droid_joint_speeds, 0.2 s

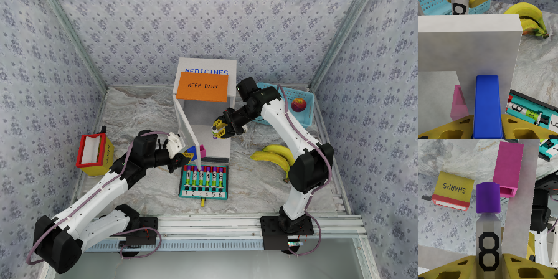R joints 25 102 100 -72 -50 96, 285 -30 265, -16 77 -62, -91 -35 -20, 16. L joints -34 55 39 -14 32 17, 217 68 229, 35 -83 -43, -92 -39 1, 12. Camera -161 -1 978, 50 0 -86, -1 -100 0

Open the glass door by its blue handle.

[0.27, 0.02, -0.15, 0.49, -0.08, 0.60, 1.00, 0.00, 0.00, 0.00, 0.00, 0.00, 0.00, 1.00]
